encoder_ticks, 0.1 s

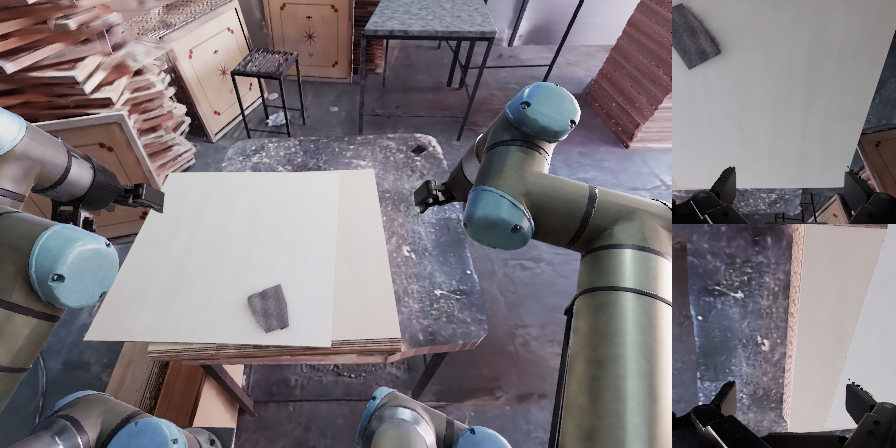R joints 66 -117 109 -99 -76 -26, 414 -246 378, 35 13 -93, -10 99 10, 88. L joints 73 -126 111 -103 -81 -15, 377 347 419, 47 2 -88, -1 100 2, 88. Camera -60 -54 895, 64 3 -77, 3 -100 -2
2800,720,3291,920,1188,1757,88,2873,618,3313,880,1123,1879,88

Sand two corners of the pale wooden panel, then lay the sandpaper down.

2969,802,3290,883,1144,1871,88,2873,618,3313,880,1123,1879,88
